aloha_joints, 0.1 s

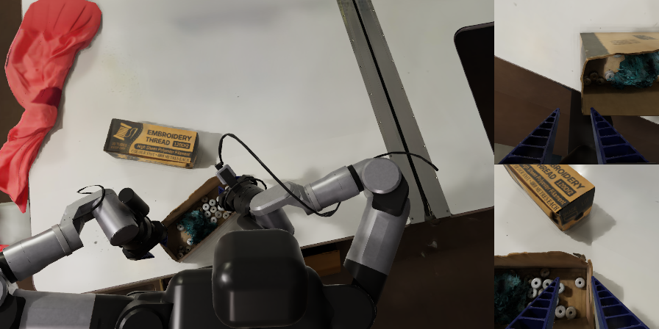R joints -98 -49 88 -135 -40 65 -3, 349 43 129, 53 45 -72, 64 -77 -1, 43. L joints 72 113 78 -143 113 70 -2, 160 241 135, -16 -13 -98, 63 -78 -1, 43. Camera 71 -1 1221, 29 -2 -96, -5 -100 1
[1.251, 1.976, 1.360, -2.504, 1.976, 1.229, -0.037, 0.42, -1.714, -0.859, 1.528, -2.363, -0.705, 1.127, -0.054, 0.42]

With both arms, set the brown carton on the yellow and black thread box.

[1.251, 1.981, 1.358, -2.506, 1.958, 1.215, -0.046, 0.41, -1.672, -0.892, 1.548, -2.402, -0.621, 1.126, -0.035, 0.41]
